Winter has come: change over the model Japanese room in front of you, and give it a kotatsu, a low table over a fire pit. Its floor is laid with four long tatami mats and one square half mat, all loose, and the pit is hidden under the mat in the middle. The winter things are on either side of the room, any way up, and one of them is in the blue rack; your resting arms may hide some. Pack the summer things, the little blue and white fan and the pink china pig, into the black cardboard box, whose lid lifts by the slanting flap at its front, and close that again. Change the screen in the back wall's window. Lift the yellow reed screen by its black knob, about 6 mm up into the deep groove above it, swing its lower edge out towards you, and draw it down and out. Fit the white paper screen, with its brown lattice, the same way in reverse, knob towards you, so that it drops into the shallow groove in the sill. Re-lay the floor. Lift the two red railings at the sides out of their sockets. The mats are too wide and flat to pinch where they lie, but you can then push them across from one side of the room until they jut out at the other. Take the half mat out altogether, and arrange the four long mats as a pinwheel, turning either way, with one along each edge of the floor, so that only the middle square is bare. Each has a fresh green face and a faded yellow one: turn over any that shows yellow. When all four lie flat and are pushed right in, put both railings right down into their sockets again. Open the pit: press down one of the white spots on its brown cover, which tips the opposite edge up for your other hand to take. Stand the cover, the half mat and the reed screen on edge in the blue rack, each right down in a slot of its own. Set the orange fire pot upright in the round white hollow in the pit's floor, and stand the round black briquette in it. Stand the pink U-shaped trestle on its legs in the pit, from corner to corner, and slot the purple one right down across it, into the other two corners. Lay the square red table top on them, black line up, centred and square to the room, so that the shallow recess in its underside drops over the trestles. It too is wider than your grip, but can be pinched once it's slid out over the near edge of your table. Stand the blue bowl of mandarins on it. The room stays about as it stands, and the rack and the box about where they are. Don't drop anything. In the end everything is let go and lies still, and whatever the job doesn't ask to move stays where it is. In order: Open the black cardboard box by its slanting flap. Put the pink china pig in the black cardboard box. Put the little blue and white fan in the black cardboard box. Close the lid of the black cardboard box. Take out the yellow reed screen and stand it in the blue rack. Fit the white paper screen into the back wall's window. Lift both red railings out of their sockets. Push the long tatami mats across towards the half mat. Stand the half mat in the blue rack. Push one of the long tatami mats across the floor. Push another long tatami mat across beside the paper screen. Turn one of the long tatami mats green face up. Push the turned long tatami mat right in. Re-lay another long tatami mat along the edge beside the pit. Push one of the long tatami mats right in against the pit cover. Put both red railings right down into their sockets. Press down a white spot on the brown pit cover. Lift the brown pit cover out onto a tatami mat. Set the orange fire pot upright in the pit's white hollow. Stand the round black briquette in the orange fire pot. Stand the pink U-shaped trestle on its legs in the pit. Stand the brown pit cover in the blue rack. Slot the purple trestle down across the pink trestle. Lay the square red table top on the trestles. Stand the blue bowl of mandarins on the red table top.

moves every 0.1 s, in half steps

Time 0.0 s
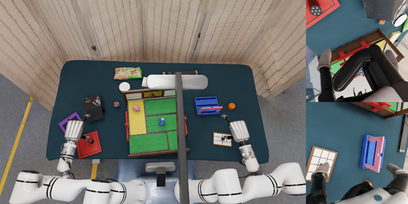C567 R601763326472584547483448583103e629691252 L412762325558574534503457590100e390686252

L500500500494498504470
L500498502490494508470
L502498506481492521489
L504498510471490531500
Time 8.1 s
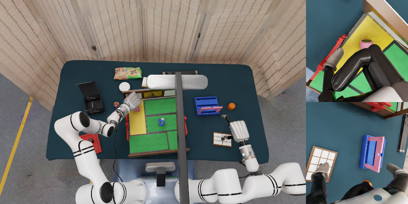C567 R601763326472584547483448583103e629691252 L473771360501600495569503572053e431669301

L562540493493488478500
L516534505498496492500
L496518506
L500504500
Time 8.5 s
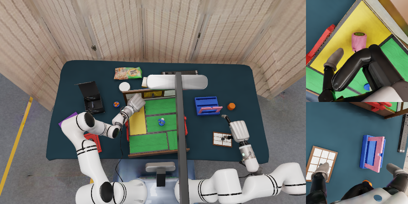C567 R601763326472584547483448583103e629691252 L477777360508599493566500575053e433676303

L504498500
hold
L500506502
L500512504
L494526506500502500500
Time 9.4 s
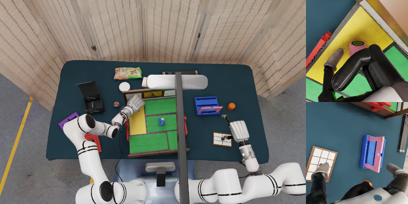C567 R601763326472584547483448583103e629691252 L476783362508599493567499574053e432682304

L498504500
hold
hold
hold
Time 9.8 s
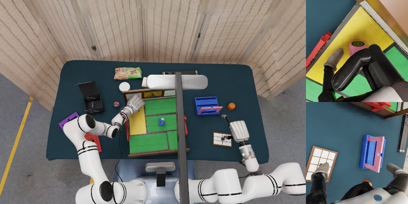C567 R601763326472584547483448583103e629691252 L475784362508599493567500574053e432683304

L498502500500500500460
L500500500500500500460
L500500498500500502474
L500500500500502500474
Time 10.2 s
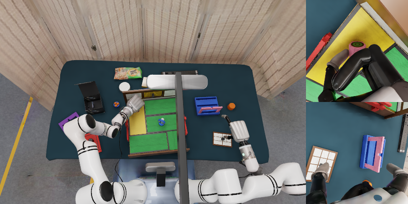C567 R601763326472584547483448583103e629691252 L475784362508599493567500574031e432682304

L502500500498502500474
L498486502
L500472500
L466454499504492506490
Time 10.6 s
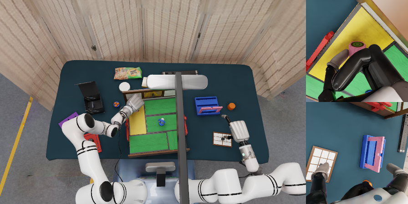C567 R601763326472584547483448583103e629691252 L474780361506600493567501574031e431678303

L432444495503486512490
L398456502499486514490
L381470509497488514490
L371486510493492512490
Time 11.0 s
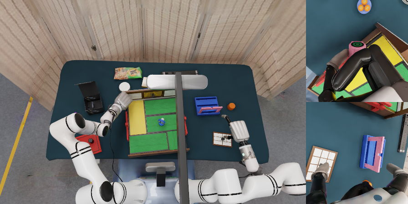C567 R601763326472584547483448583103e629691252 L454773361498600491560508580031e425668299

L371490514492496508490
L367494520494496508490
L367496524494496510490
L369504528494496510490
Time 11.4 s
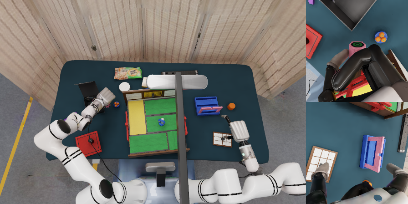C567 R601763326472584547483448583103e629691252 L428772366497599485555514582031e415668292

L366508532497496512490
L380520533501492514490
L392528533505486514490
L433526523506488508490
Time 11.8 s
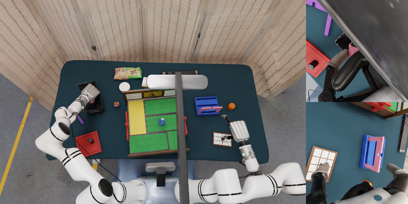C567 R601763326472584547483448583103e629691252 L405775373490599487547517586031e412676292

L461520512502492506490
L486510505
L494502502
hold
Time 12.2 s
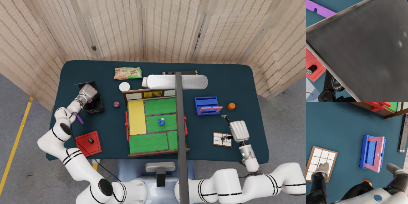C567 R601763326472584547483448583103e629691252 L401777374488598487545517588031e412679292

hold
L498512500
L498524500
L500548496500498498490
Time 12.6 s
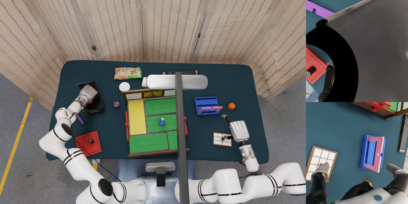C567 R601763326472584547483448583103e629691252 L401779374488598487545517588031e413681293

L502562498
L504570496
L504568498498498500490
L502554496
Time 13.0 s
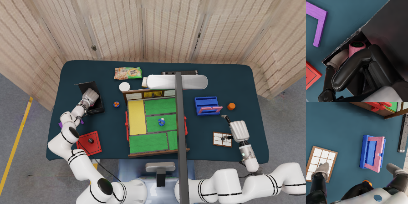C567 R601763326472584547483448583103e629691252 L401792374489598487543517589031e414694293

L502536496
L500516498
L502506498
hold
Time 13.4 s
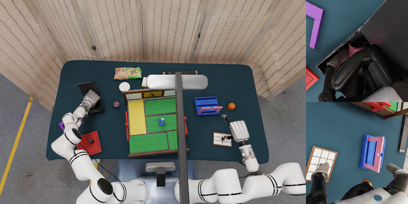C567 R601763326472584547483448583103e629691252 L401797374488598486543518588031e416699293

hold
L500500500500500498518
L500500500500500498518
L498500500500502502513
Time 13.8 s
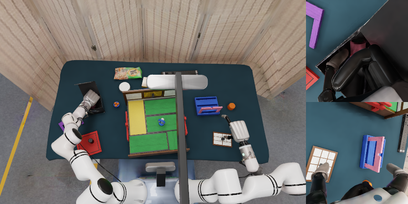C567 R601763326472584547483448583103e629691252 L401797374489598486543517588035e416699293

L500500500500500500505
hold
L502498500
L500488500
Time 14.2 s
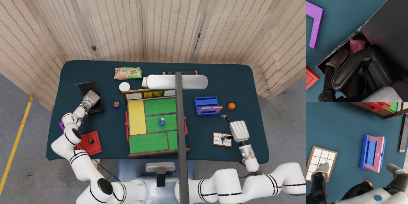C567 R601763326472584547483448583103e629691252 L401797373489598486543518588036e415698293

L500476502
L502448504
L506428502
L542426492502498492500
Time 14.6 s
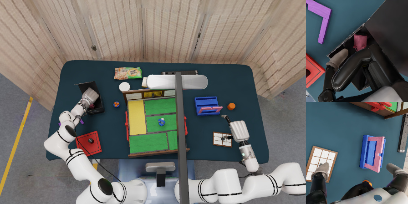C567 R601763326472584547483448583103e629691252 L403787373489598486544518588036e413687293

L581438478501498486500
L607454471497496480500
L607460473499496482500
L613470469499496482500
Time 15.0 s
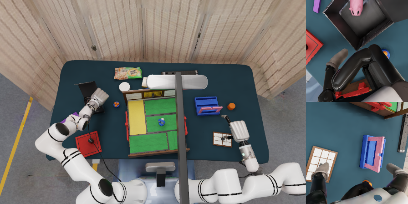C567 R601763326472584547483448583103e629691252 L421779367498599485545515588036e412675291

L613474469499496482500
L613478471497496484500
L613480471497498484500
L615480471499500484500
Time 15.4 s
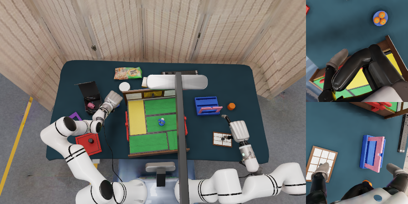C567 R601763326472584547483448583103e629691252 L447774360511598483544510589036e421667296

L611484469499498484500
L615486469497498484500
L616486467497500486500
L619484469499500484500
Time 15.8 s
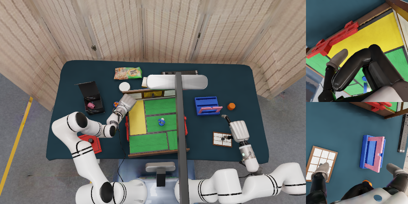C567 R601763326472584547483448583103e629691252 L470771353522596481544507589036e431666300

L618484467499500484500
L616484467499500484500
L618484465497500484500
L618484465497500484500
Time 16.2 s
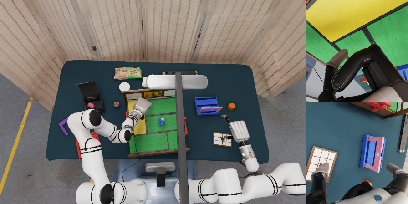C567 R601763326472584547483448583103e629691252 L494768346533592480544504590036e443667304

L618484465499500484500
L610492465499500486500
L602500466499500488500
L559514483500500494500
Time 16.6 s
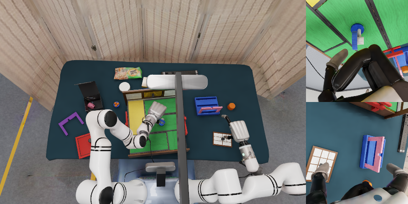C567 R601763326472584547483448583103e629691252 L514767340542589479544500590036e455671306

L520524495
L500516502
L498506502
hold
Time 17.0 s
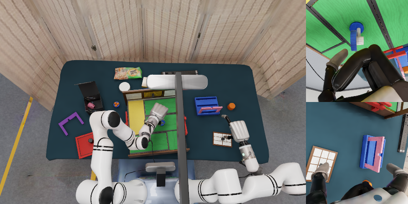C567 R601763326472584547483448583103e629691252 L515770340542588479544500590036e457674306

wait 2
L498506502
L498514500
L498528500
L498538500
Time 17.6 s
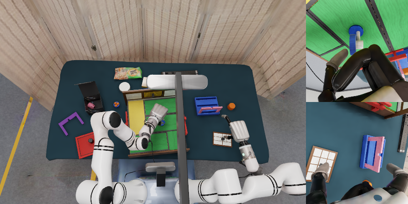C567 R601763326472584547483448583103e629691252 L515774340542588480544500590036e458677307

L498532498
L500520498
L500508502
hold
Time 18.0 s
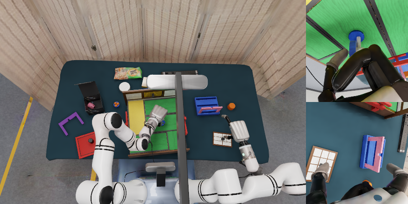C567 R601763326472584547483448583103e629691252 L515777340542588480544500590036e458681307

hold
hold
hold
L500500500500500498460
L500500498500500498460
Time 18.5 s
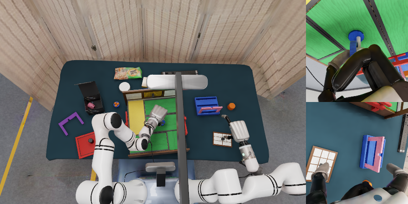C567 R601763326472584547483448583103e629691252 L515777340543588480544500590025e458681307

L500502498500500500479
L500500498500500500479
L500500498498500500479
L500488498
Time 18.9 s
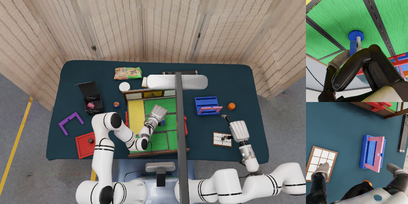C567 R601763326472584547483448583103e629691252 L515777340542588479544500590025e457680307

L500474498
L469460513500486498490
L437454525500474498490
L404462538500462496490
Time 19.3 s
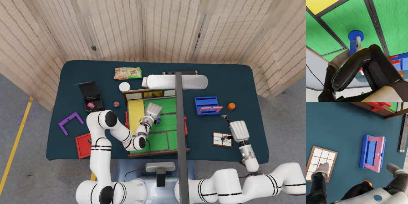C567 R601763326472584547483448583103e629691252 L506770342545588484532501595025e453675306

L390474541500456494490
L380484541500452496490
L382484539500454498490
L384484539498454496490
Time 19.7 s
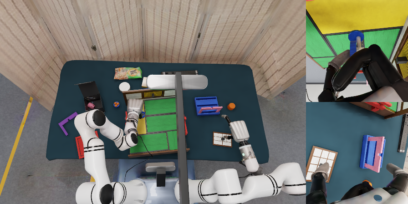C567 R601763326472584547483448583103e629691252 L485768349550587497504502600025e444672305

L382486541498454496490
L382488543500452496490
L382490541500452496490
L382492539500454496490
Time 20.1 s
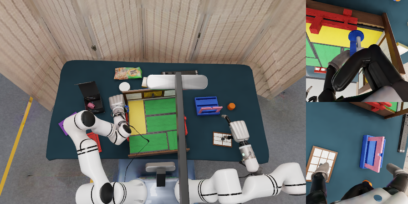C567 R601763326472584547483448583103e629691252 L457766358550585515466504594025e435669303

L382494541500454494490
L384496541498454494490
L382496541498454496490
L384498541500452496490
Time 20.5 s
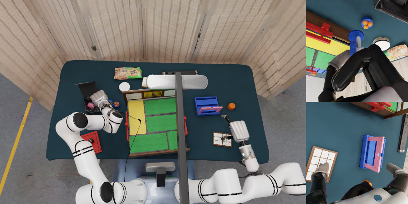C567 R601763326472584547483448583103e629691252 L432766366545585529437506578025e429669301

L384500539500452496490
L392510535500456494490
L398516534500458494490
L443526520500476496490
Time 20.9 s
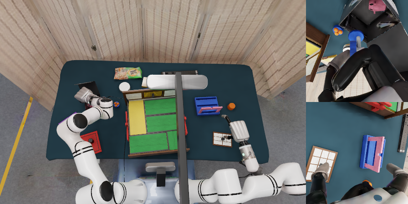C567 R601763326472584547483448583103e629691252 L411768372536584541417508556025e428675301

L486530507502492496490
L504522500
L498504502
L498498504
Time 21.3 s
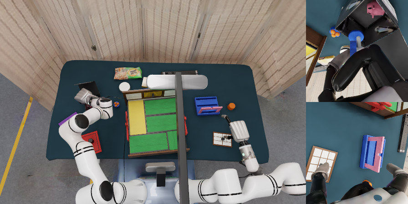C567 R601763326472584547483448583103e629691252 L410771373536583542417509554025e428678302

hold
L498498502
L498496502
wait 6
L498504500500494502490
L496508500502490502490
L502528500502494500490
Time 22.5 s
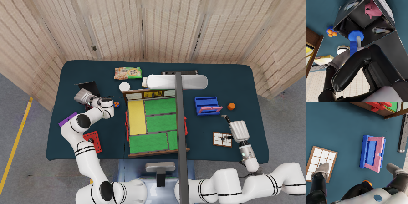C567 R601763326472584547483448583103e629691252 L409772373534583544414508551025e429680302

L504544500
L502558498
L500562498
L500566498
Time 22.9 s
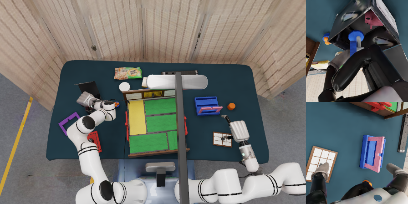C567 R601763326472584547483448583103e629691252 L410781373534583545414508550025e431688303

L500566498
L502550496
L502532496
L500514500
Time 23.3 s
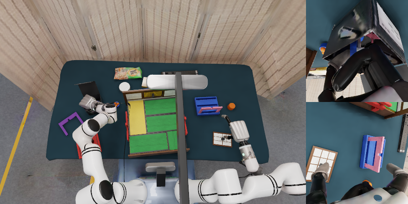C567 R601763326472584547483448583103e629691252 L410792373534583545414508550025e434697303

L500506500
hold
hold
hold
L500500500500500500531
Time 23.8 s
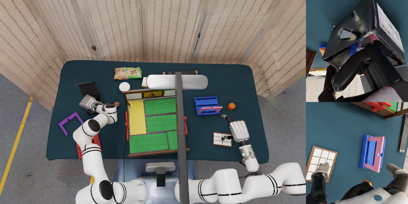C567 R601763326472584547483448583103e629691252 L410792373534583545414508550026e434698303

L500500500500498500531
L500498500500498500519
L502498500500500500506
L502486500
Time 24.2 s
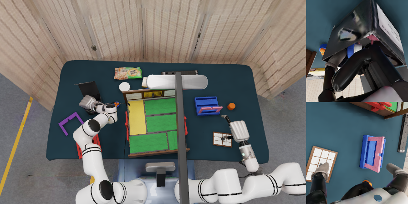C567 R601763326472584547483448583103e629691252 L410792373534583544414508550043e434696303

L500472502
L498432502510504510500
L498402498519510523500
L490380504518522535500
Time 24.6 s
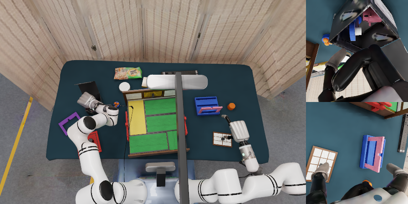C567 R601763326472584547483448583103e629691252 L410780372529582549415499553043e431689303

L483374511516528541500
L477372517514534543500
L475378519508538542500
L471398519510538542500
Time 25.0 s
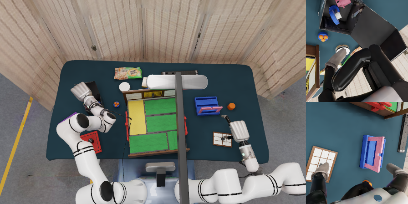C567 R601763326472584547483448583103e629691252 L406752376516584552439467572043e428676301

L471418521512540541500
L475464527516534539500
L478490537524526539500
L491536534513514523500
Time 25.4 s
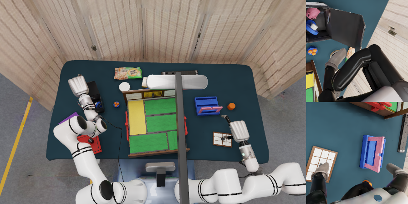C567 R601763326472584547483448583103e629691252 L402745383506580560468445577043e425681301

L493558528502504506500
L497556512
L502546496496500500500
L509524470494500498500
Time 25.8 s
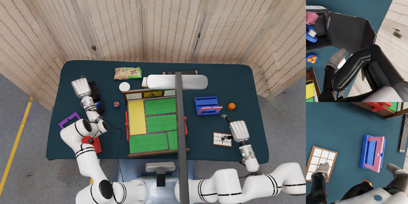C567 R601763326472584547483448583103e629691252 L402754385506580560469445577043e427690301

L514506449494500498500
L515496439494498498500
L517500435492498498500
L519510429490500498500
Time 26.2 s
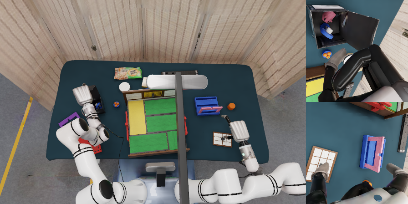C567 R601763326472584547483448583103e629691252 L406756371508583555468450581046e424687300

L521520423490500496500
L519532421490500496500
L519542423488498495500
L521558429488498495500
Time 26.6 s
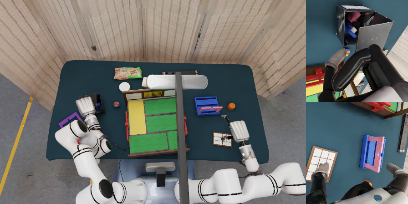C567 R601763326472584547483448583103e629691252 L411763356511587548467457584046e423690299

L519566437488500497500
L516576447488500495500
L514580455488500495500
L511586468488500495500
